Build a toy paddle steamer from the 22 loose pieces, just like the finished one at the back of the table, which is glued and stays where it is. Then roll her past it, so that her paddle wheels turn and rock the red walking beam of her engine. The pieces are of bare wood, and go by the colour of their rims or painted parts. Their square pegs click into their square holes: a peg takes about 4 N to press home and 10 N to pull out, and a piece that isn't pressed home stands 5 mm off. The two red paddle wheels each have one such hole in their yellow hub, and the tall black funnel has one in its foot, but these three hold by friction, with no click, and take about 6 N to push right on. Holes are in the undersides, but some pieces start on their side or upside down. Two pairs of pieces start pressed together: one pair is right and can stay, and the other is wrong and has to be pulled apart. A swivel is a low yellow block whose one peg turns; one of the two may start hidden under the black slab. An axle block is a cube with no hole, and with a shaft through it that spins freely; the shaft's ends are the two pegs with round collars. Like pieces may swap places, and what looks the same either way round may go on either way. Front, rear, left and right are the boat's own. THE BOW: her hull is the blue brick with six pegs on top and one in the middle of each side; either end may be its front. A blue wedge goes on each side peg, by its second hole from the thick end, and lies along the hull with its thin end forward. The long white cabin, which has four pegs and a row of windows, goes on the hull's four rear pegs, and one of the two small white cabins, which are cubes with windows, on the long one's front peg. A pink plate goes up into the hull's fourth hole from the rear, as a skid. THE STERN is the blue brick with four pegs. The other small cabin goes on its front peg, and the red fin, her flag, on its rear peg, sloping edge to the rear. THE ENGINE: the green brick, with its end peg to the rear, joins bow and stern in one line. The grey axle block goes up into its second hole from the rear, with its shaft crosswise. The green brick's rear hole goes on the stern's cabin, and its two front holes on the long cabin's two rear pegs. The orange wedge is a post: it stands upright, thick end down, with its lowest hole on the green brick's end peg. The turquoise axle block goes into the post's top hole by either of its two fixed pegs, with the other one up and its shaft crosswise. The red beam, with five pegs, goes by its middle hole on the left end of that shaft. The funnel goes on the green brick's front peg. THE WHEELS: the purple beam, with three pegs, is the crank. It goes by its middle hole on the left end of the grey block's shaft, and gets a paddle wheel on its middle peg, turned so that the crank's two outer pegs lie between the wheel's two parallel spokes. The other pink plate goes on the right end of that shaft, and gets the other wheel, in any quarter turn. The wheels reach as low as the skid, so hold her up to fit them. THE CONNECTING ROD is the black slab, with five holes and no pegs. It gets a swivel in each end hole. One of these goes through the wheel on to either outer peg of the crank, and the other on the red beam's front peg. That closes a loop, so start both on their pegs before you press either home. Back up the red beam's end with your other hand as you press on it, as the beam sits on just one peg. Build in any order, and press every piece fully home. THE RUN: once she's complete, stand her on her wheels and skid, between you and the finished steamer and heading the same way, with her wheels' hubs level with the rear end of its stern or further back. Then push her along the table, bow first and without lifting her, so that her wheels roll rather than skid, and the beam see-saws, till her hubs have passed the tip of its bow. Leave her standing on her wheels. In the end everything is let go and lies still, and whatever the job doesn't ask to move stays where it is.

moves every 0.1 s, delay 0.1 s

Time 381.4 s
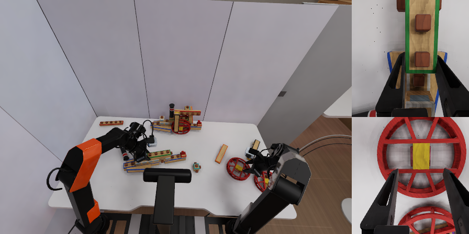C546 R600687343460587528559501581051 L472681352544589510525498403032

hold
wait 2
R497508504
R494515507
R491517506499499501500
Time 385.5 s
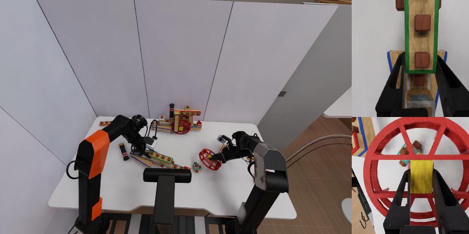C546 R551679352424565510555554564023 L476674350551585486463508408032

R470492505491499508490 L504484504508511492490
R467491505488499509490 L504483504508513491490
R470492505491498508490 L504483504507510492490
R471493505490498507490 L503485504507508492490
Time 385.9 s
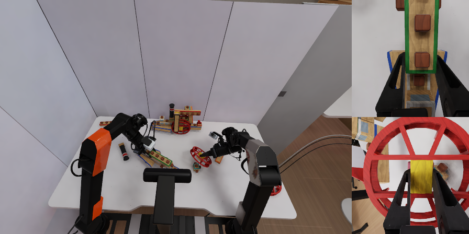C546 R537676353417555500546570555023 L477673351555582481447516417032

R468491505487498508490 L503485504508509492490
R472492504490498506490 L502484503507507493490
R472494505488498505490 L502485503505503495490
R468492505486497507490 L501486502504500496490
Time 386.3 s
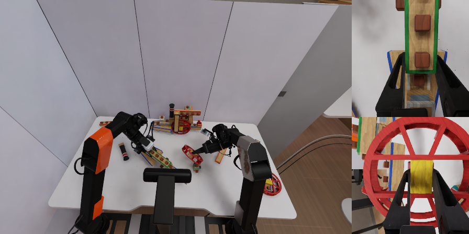C546 R527673355413549491540580545023 L478672351557580479441522422032

R473494504489497506490 L501485502504500496490
R473496504488497504490 L501485501504500496490
R470492505485497504490 L501484502505500496490
R475493505489497504490 L500488501504500497490
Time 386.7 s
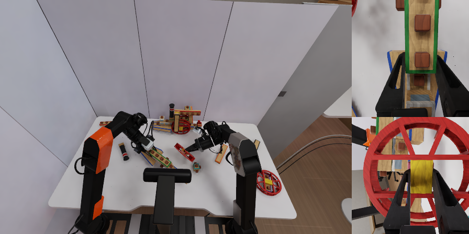C546 R516670356410540481533589531023 L478671351558579479441523423032

R478498504490497503490 L500491501503500498490
R479497503489497503490 L500496501
R480496503490497503490
R484498501492498502490
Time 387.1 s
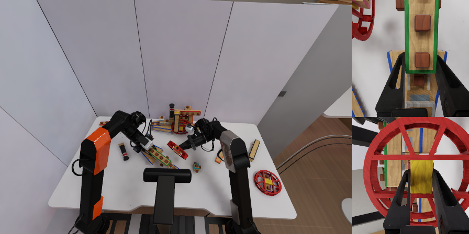C546 R507668357410533472528594520023 L478669352559578482442526423032

R489500500495499501490
R491499498497499501490
R492498497498499502490
R493497498
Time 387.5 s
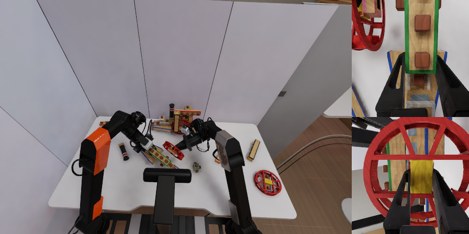C546 R501668356411530467527595513023 L478669352559578482442526423032

R494497498498500501490
R495498496
R496499495
R498497496
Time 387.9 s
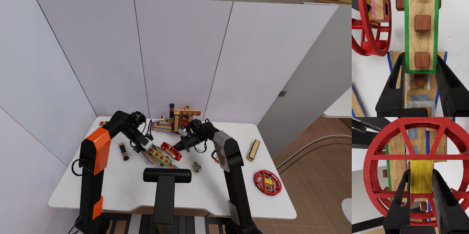C546 R499670355411530467528596510023 L478669351559579482442526423032

R499495497
R500495498
R500495498
R500495498
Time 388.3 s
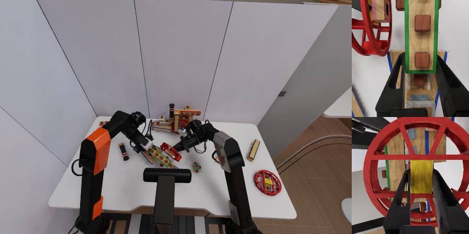C546 R499670355410530467528596511023 L478669351559579482442526423032

R500495498
R500495498
R500496498
R499497499
R499498499
hold
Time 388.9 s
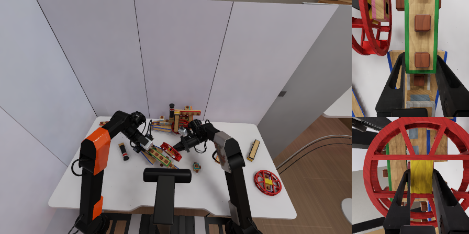C546 R499669355410529467527596511023 L478669351559578482442526423032

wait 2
R499500498501499501490
R499500497
R498500496502498502490
R499502497502498501490
R502504501502499500490 L499501497
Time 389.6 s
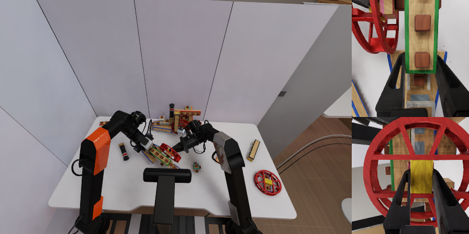C546 R498668353410527465524596513023 L478669352560578483442528424032

R502505501501499500490 L499501497
R501505501501500500490 L500500498
R501507501501500500490
R502506501
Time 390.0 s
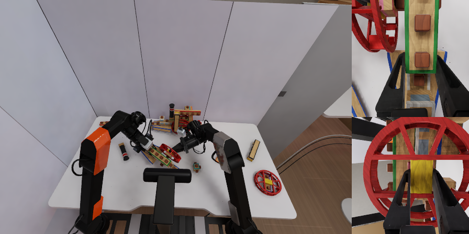C546 R498668351411525463521597515023 L478669352559579482441526423032

R502505503
R502505503
R502505503
R502505503
R501505503
R501504502
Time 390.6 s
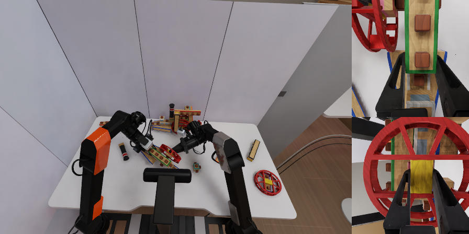C546 R498668351411525463521597515023 L478669352559579482441526423032

R501502502
hold
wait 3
R500501500500500499490
R499501501501501498490
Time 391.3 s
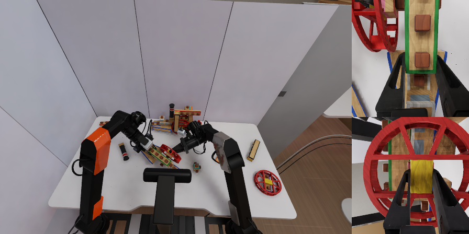C546 R498669352411527464522596516023 L478669352559579482441527423032

hold
R499499499
R499498498
R499499499
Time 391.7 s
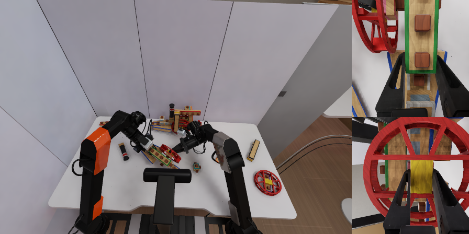C546 R498670352411528464524596516023 L478669352559579482441527424032

R498499498
R497500497
R497500497
R498500497
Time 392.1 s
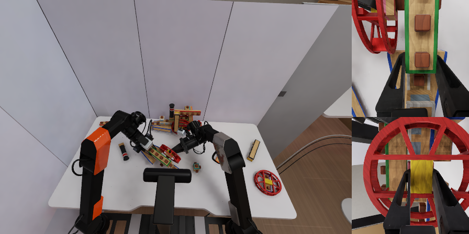C546 R498670352411528465524596517023 L478669352559579482441526423032

R499501498
R499501498
R499501498
R499500498
R499500498
R499500498
R499500498
hold
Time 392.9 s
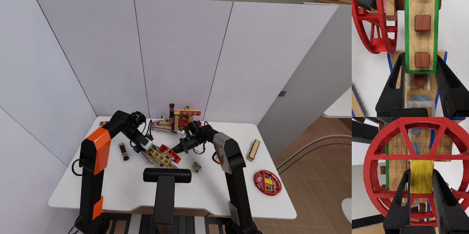C546 R498670352411528465524596517023 L478669351559579481441526423032

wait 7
R500499499
R501498499
R501499498
R500499497
R499500497
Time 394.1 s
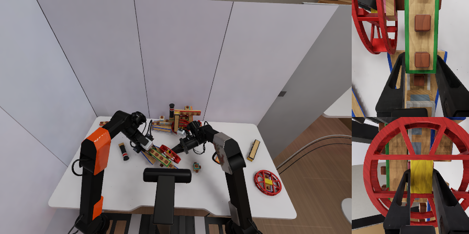C546 R498670352411528465524596517023 L478669351559579481441526424032

R498500497
R498500497
R499500497
R499500497
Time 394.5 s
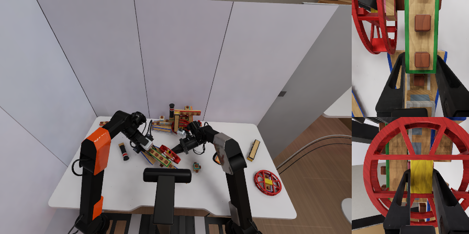C546 R498670351411528465524596517023 L478669351559579481441526424032

R499499498
R499499498 L500500502
R499499498 L500500502
R499500498 L500500502
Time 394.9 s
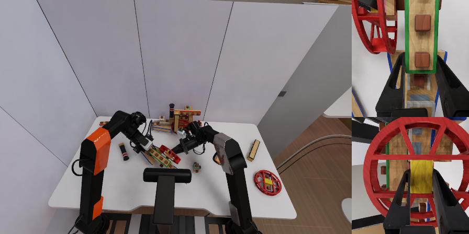C546 R498670351411529465524596517023 L478669351559579481441526424032

L500500503
L500500503
L501500503
L501500503
L501500503
L500500503
R501499499 L500500503
R502499498 L501500503
R501499497 L501500503
R501500497 L501499503
